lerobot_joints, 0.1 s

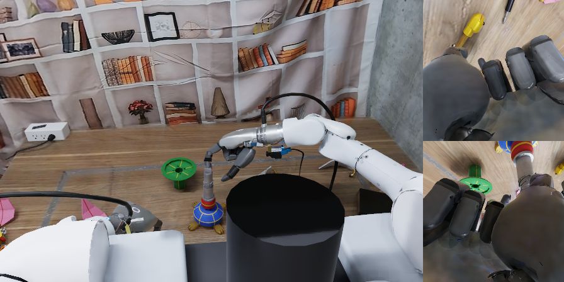R joints -22 -42 -41 -83 -14 34 37, 517 -20 165, -27 43 -86, -79 -61 -5, 44, tips -35 -146 229, -32 -197 229, -7 -148 128, 12 -151 122, 32 -151 116. L joints 93 64 1 -141 59 11 -27, 362 172 81, 11 3 -99, 96 -25 10, 24, tips -40 151 230, -41 184 230, -12 147 136, 10 150 133, 29 151 125. Camera -204 71 813, 80 -8 -59, -10 -99 0
{"right_j1.pos": -21.6, "right_j2.pos": -41.6, "right_j3.pos": -40.6, "right_j4.pos": -83.5, "right_j5.pos": -14.1, "right_j6.pos": 34.1, "right_j7.pos": 36.7, "right_grip.pos": 46, "right_thumb_x.pos": -35.2, "right_thumb_y.pos": -145.9, "right_thumb_z.pos": 228.7, "right_index_x.pos": -31.9, "right_index_y.pos": -197.0, "right_index_z.pos": 229.1, "right_middle_x.pos": -6.5, "right_middle_y.pos": -147.9, "right_middle_z.pos": 127.6, "right_ring_x.pos": 12.4, "right_ring_y.pos": -150.9, "right_ring_z.pos": 121.7, "right_little_x.pos": 31.7, "right_little_y.pos": -150.8, "right_little_z.pos": 115.8, "left_j1.pos": 92.8, "left_j2.pos": 64.0, "left_j3.pos": 1.5, "left_j4.pos": -140.6, "left_j5.pos": 59.3, "left_j6.pos": 10.6, "left_j7.pos": -27.2, "left_grip.pos": 25, "left_thumb_x.pos": -40.1, "left_thumb_y.pos": 151.2, "left_thumb_z.pos": 229.8, "left_index_x.pos": -40.6, "left_index_y.pos": 183.9, "left_index_z.pos": 230.2, "left_middle_x.pos": -12.4, "left_middle_y.pos": 146.9, "left_middle_z.pos": 136.0, "left_ring_x.pos": 10.2, "left_ring_y.pos": 149.5, "left_ring_z.pos": 132.7, "left_little_x.pos": 28.7, "left_little_y.pos": 151.4, "left_little_z.pos": 125.1}

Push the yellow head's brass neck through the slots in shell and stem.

{"right_j1.pos": -21.6, "right_j2.pos": -41.6, "right_j3.pos": -40.6, "right_j4.pos": -83.5, "right_j5.pos": -14.1, "right_j6.pos": 34.1, "right_j7.pos": 36.7, "right_grip.pos": 49, "right_thumb_x.pos": -35.2, "right_thumb_y.pos": -146.0, "right_thumb_z.pos": 228.7, "right_index_x.pos": -31.7, "right_index_y.pos": -196.3, "right_index_z.pos": 229.0, "right_middle_x.pos": -6.5, "right_middle_y.pos": -147.9, "right_middle_z.pos": 127.6, "right_ring_x.pos": 12.4, "right_ring_y.pos": -150.9, "right_ring_z.pos": 121.7, "right_little_x.pos": 31.7, "right_little_y.pos": -150.8, "right_little_z.pos": 115.8, "left_j1.pos": 90.6, "left_j2.pos": 62.3, "left_j3.pos": 5.4, "left_j4.pos": -141.0, "left_j5.pos": 61.4, "left_j6.pos": 12.7, "left_j7.pos": -28.7, "left_grip.pos": 25, "left_thumb_x.pos": -40.1, "left_thumb_y.pos": 151.2, "left_thumb_z.pos": 229.8, "left_index_x.pos": -40.6, "left_index_y.pos": 183.9, "left_index_z.pos": 230.2, "left_middle_x.pos": -12.4, "left_middle_y.pos": 146.9, "left_middle_z.pos": 136.0, "left_ring_x.pos": 10.2, "left_ring_y.pos": 149.5, "left_ring_z.pos": 132.7, "left_little_x.pos": 28.7, "left_little_y.pos": 151.4, "left_little_z.pos": 125.1}
